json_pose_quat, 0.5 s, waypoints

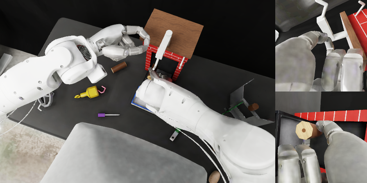R 554 24 99, 57 65 -50, -2 63 78, 26, tips -45 -81 195, -44 -114 195, -22 -78 96, -3 -81 91, 17 -87 82. L 481 42 414, 0 -100 -8, 94 2 -34, 0, tips -34 98 185, -35 103 186, -17 82 97, 2 84 90, 22 86 82. Camera 197 -12 875, 30 9 -95, 28 -96 0
{"right": {"position": [0.554, 0.024, 0.099], "rotation": [0.274, 0.119, 0.859, 0.416], "gripper": 0.026, "thumb": [-0.045, -0.081, 0.195], "index": [-0.044, -0.114, 0.195], "middle": [-0.022, -0.078, 0.096], "ring": [-0.003, -0.081, 0.091], "little": [0.017, -0.087, 0.082]}, "left": {"position": [0.481, 0.042, 0.414], "rotation": [0.389, 0.424, 0.600, -0.556], "gripper": 0.000, "thumb": [-0.034, 0.098, 0.185], "index": [-0.035, 0.103, 0.186], "middle": [-0.017, 0.082, 0.097], "ring": [0.002, 0.084, 0.090], "little": [0.022, 0.086, 0.082]}}

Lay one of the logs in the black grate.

{"right": {"position": [0.558, 0.020, 0.086], "rotation": [0.278, 0.120, 0.858, 0.414], "gripper": 0.000}}
